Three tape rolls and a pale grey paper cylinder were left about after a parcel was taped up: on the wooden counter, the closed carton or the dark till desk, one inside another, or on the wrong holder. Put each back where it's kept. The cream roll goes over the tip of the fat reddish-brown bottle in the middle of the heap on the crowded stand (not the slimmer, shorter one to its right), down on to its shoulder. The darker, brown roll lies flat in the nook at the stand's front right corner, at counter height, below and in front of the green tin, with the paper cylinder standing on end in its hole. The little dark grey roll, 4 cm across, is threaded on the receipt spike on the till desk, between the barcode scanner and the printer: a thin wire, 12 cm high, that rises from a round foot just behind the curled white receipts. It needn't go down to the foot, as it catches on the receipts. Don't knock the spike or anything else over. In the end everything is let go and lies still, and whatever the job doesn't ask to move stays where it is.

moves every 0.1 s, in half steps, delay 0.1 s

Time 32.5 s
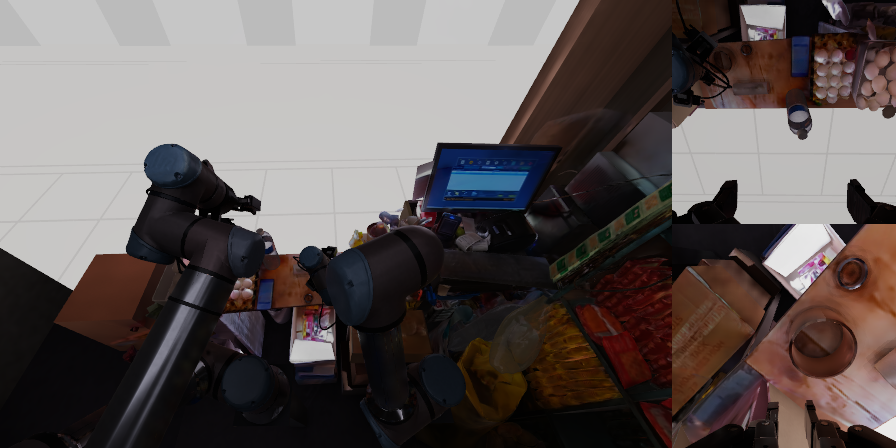C551 R503760382528593525428503570024 L434640374500588548400502498087

R491584487507502503500
R496548491
R497526495
R499512496
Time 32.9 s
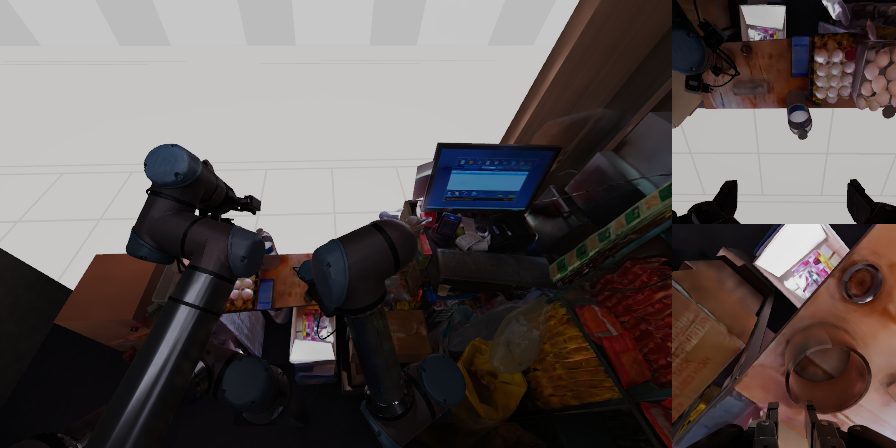C551 R502769380527592528429500571024 L434640374500588548400502498087

R500506498
R500504498
hold
hold
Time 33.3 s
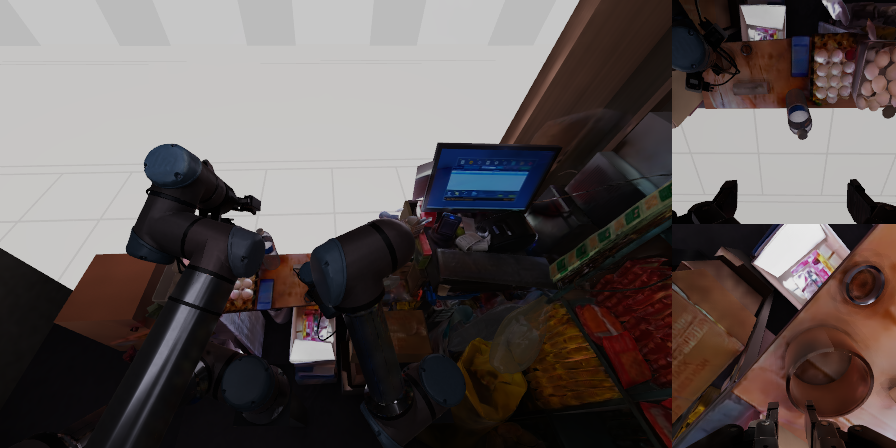C551 R502770380527592528429500571024 L434640374500588548400502498087

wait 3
R500512500
R502522500
R502528498
R502532500
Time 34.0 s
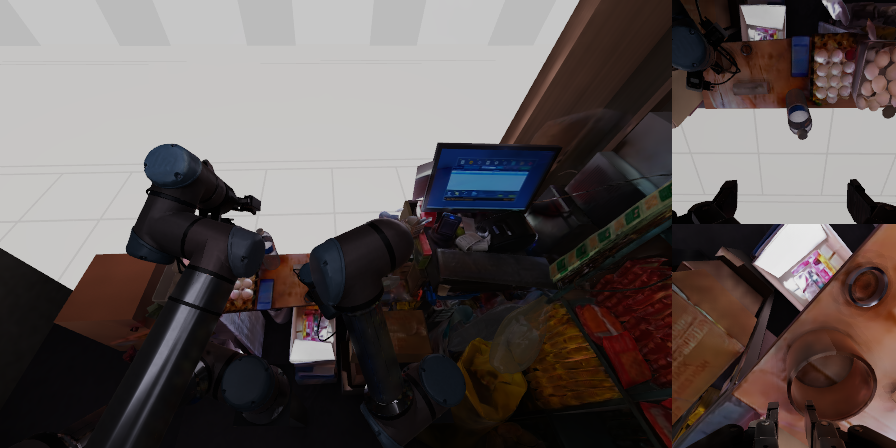C551 R502772380527592528429500570024 L434640374500588548400502498087

R502534500
R500528500
R500526502
R498526502
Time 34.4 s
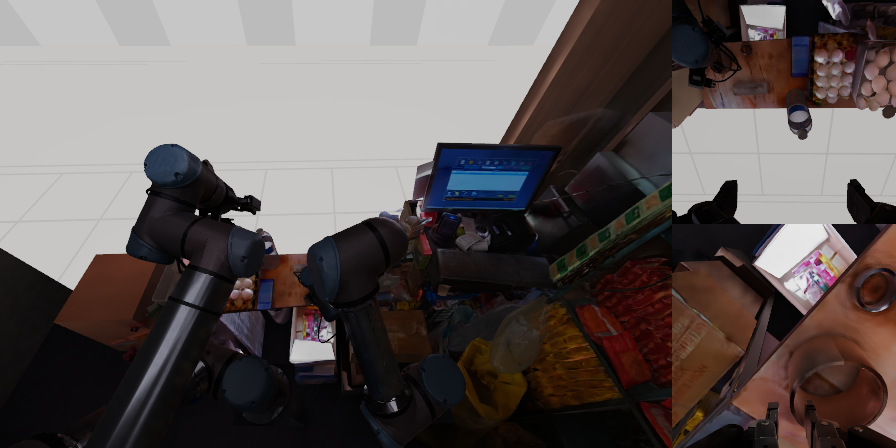C551 R502776379527592528429500570024 L434640374500588548400502498087

R498524502
R498522502
R498518502
R500514502
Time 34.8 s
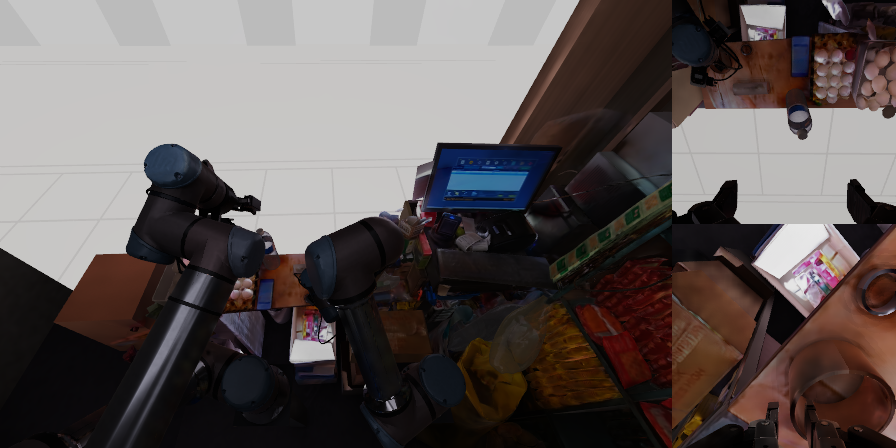C551 R502779379527592528429500570024 L434640374500588548400502498087

R498510502
R500506502500500500476
R498502502500500500476
R498500502500500500476
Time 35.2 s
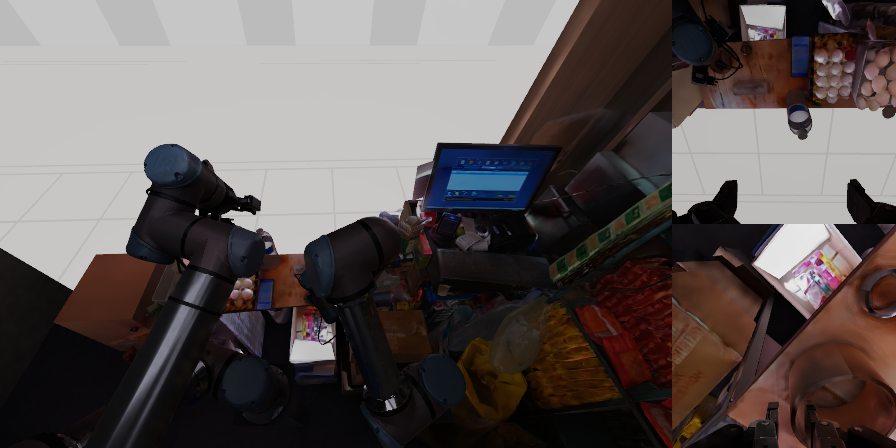C551 R502780379527592528429500570023 L434640374500588548400502498087

hold
R500500502500500500493
R500500502500500500493
R500500500500500500493
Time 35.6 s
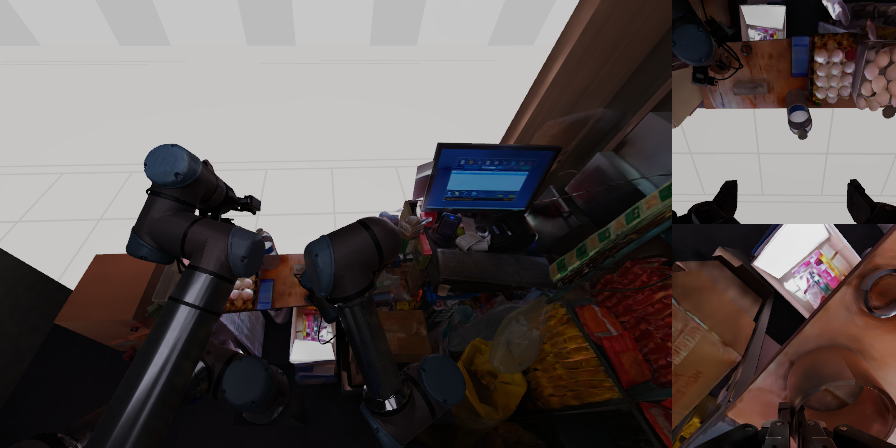C551 R502780380527592528429500570007 L434640374500588548400502498087

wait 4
R500488500
R500476500
R500464500
R500456500
R500462500
R500472500
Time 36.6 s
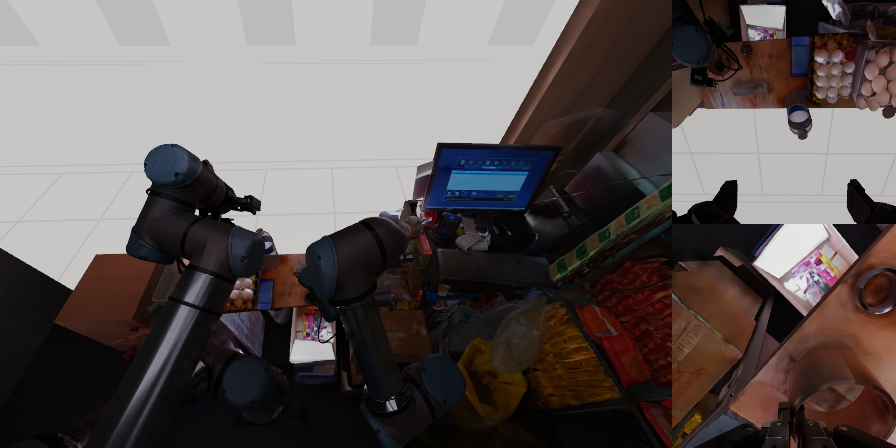C551 R502776380527592528429500570007 L434640374500588548400502498087

R500482500
R500490500
R500494500
hold
